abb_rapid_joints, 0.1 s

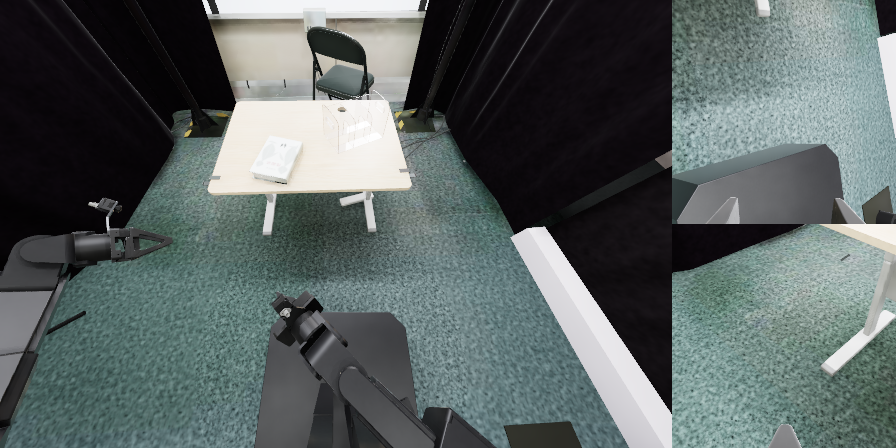R joints 21 2 52 -101 15 -5 19, 292 150 124, 63 68 -38, 73 -68 0, 0. L joints -13 -45 18 75 91 -33 -75, 415 446 156, 41 -66 -63, -15 -73 67, 37. Torso joints 80. Base. Camera 216 25 620, 48 -1 -88, 0 -100 1
T_ROB_R: MoveAbsJ [20.8,1.6,52.1,-101.0,15.2,-4.5,18.8], vmax, fine, tool0;
T_ROB_R: g_MoveTo 0.0;
T_ROB_L: MoveAbsJ [-12.8,-45.1,18.1,75.0,91.3,-32.8,-75.1], vmax, fine, tool0;
T_ROB_L: g_MoveTo 36.6;
Set_torso [79.8];
Set_base [0.0,0.0,0.0];

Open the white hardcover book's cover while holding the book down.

Set_base [10.1,-0.8,0.0];
